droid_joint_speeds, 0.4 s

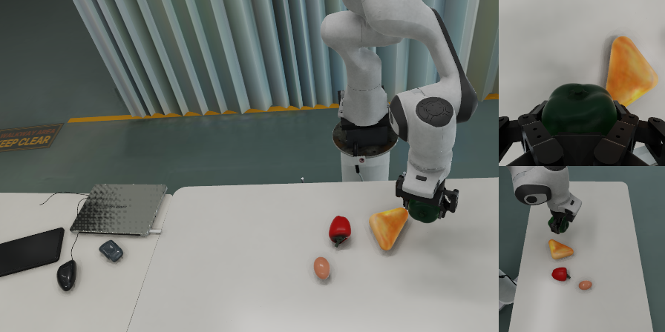R joints -10 15 19 -127 -5 140 -6, 534 88 120, -3 3 -100, -46 -89 -1, 71. Camera 1228 -120 1028, -69 -20 -70, -7 98 -20

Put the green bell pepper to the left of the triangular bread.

[0.16, 0.18, -0.02, 0.03, -0.10, 0.13, 0.22, 0.63]
